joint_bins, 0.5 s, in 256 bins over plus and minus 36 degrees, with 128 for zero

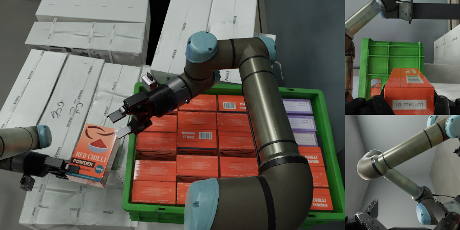R joints 106 -43 48 -4 -31 91, 440 193 341, -73 68 0, 0 -1 -100, 87. L joints 112 -49 110 -59 -158 92, 383 340 68, 0 -100 0, 0 0 -100, 59. Camera 113 -30 1061, 48 10 -87, 21 -98 0

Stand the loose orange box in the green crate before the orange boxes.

128 128 128 128 128 128 255 107 99 71 212 219 126 55
